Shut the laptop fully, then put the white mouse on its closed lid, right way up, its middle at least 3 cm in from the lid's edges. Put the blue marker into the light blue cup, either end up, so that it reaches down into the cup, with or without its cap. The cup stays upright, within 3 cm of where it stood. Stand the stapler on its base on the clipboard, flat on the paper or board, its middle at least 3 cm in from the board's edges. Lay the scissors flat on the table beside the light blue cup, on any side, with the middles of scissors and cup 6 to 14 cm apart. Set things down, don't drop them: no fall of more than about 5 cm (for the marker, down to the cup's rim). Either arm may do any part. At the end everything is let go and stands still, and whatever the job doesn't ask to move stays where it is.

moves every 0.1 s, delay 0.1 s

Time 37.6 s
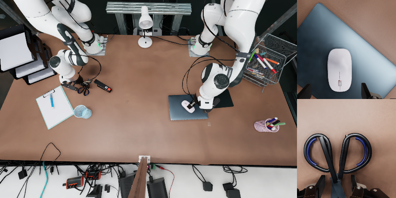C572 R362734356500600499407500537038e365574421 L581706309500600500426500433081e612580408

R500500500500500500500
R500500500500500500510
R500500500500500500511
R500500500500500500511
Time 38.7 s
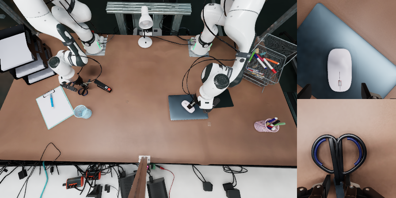C572 R362733354500600498407500537029e365574421 L581706309500600500426500433081e612580408

R501497506501500500472
R501496506501500500473
R502495507502500500482
R501495507502500500482
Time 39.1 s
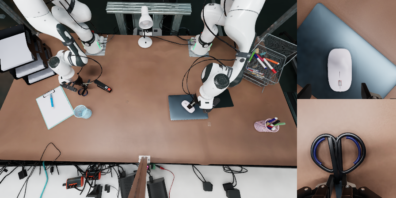C572 R362733354500600498407500537019e365573421 L581705309500600500426500433081e612580408

R502495507502500500482
R502495507
R502495507
R501480507
R501465507
R499439503
R496416498
R491400493
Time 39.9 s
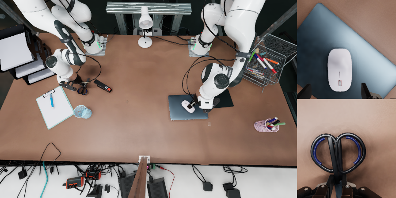C572 R362727355500600502407499536019e364571427 L581705309500600500426500433081e612580408

R487394492497501501490
R480397487496501501490
R473403483497502501490
R464412475498501502490
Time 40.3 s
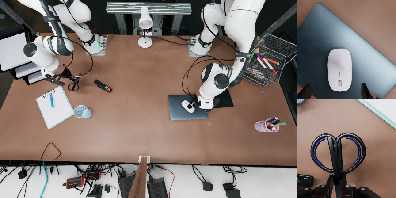C572 R359699352502600501407501536019e362565447 L581705309500600500426500433081e612580408

R457420468
R451431456499498503490
R448439447499496503490
R451456435500495503490
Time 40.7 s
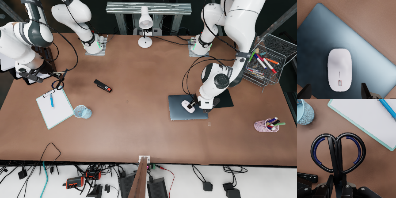C572 R349675343503600499407503536019e360565453 L581705309500600500426500433081e612580408

R455471425501495503490
R468494416502496502490
R481511410502496502490
R496530410502496501490
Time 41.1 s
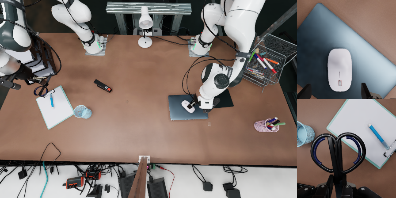C572 R338665325501600498405502531019e360567440 L581705309500600500426500433081e612580408

R507541412502496501490
R518551420501496501490
R524555425500496501490
R526560433499495501490
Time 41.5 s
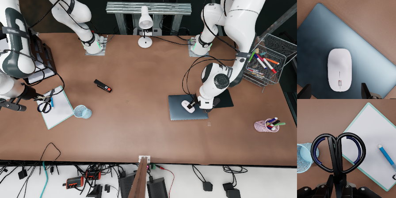C572 R341678303501600501404501527019e361577416 L581705309500600500426500433081e612580408

R526563439499495501490
R522568447498496501490
R520571452498496501490
R514575460497497501490
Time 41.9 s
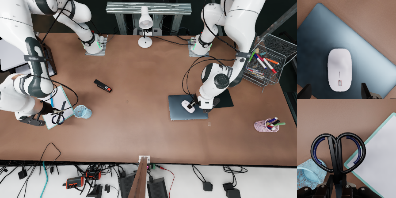C572 R350700289501600502403500522019e364591399 L581705309500600500426500433081e612580408

R511578466497498501490
R505566474497499501490
R502554479
R500531483
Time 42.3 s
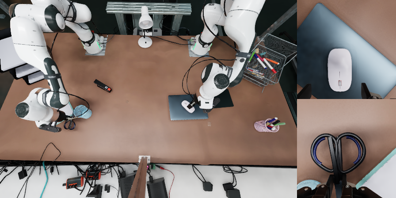C572 R354724283500600502402500520019e365605389 L581705309500600500426500433081e612580408

R499513485497500500490
R499501486497500500490
R499497488497500500490
R499498489
